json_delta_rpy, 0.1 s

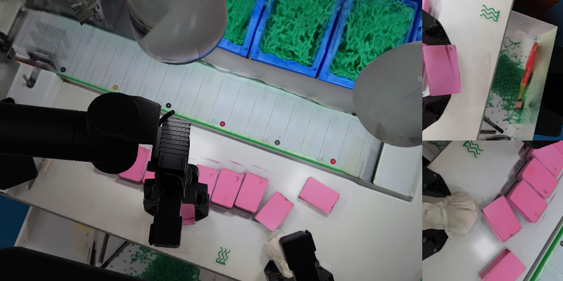R 210 -221 5, 31 23 -92, 61 -79 0, 46. L 227 7 0, -30 -7 -95, -25 97 1, 70. Camera 173 -80 998, 20 7 -98, 33 -94 0

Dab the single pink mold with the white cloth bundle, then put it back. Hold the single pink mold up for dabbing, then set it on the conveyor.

{"right": {"position": {"x": -0.8, "y": 0.0, "z": 7.2}, "grip": 0.32}, "left": {"position": {"x": 0.4, "y": -1.1, "z": 9.3}, "rotation": {"roll": -0.1, "pitch": 0.4, "yaw": 3.6}, "grip": 0.27}}
